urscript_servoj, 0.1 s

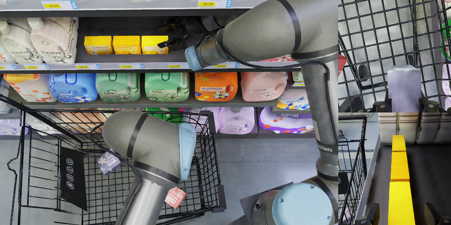R joints -86 -143 -101 2 141 -55, 674 -184 -179, 26 80 -54, 95 -30 0, 62. L joints -130 -174 -88 -9 93 -107, 366 -151 -598, 5 6 -100, 92 -40 2, 31. Camera 0 -11 920, 34 -10 -93, -31 -95 -2
servoj([-1.4944, -2.4917, -1.7602, 0.0309, 2.4561, -0.9627]) # right
rq_move(75) # right
servoj([-2.2659, -3.0386, -1.5275, -0.1577, 1.6190, -1.8637]) # left
rq_move(165) # left

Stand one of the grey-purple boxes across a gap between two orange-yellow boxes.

servoj([-1.4934, -2.4954, -1.7749, 0.1066, 2.4998, -0.9199]) # right
rq_move(74) # right
servoj([-2.2666, -2.9817, -1.5757, -0.1588, 1.6207, -1.8646]) # left
rq_move(255) # left
